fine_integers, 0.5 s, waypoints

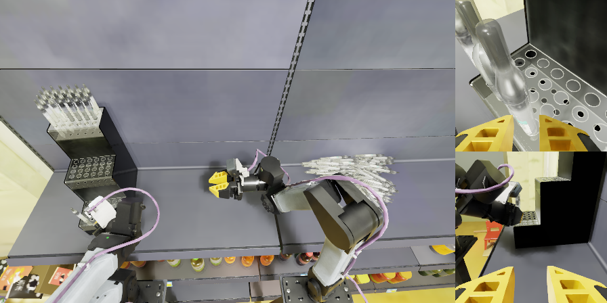R 271 33 187, -4 100 0, 100 4 -2, 20. L 204 381 97, 50 73 -47, 81 -58 -4, 16. Camera -86 13 805, 62 -4 -78, -3 -100 3
27102,3306,18656,-11892,-12188,-11640,1966,20399,38079,9728,-20874,-10444,-12303,1553

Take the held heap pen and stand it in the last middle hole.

27104,3320,18655,-11888,-12185,-11639,1958,19775,36607,11354,-21260,-10661,-12163,1388
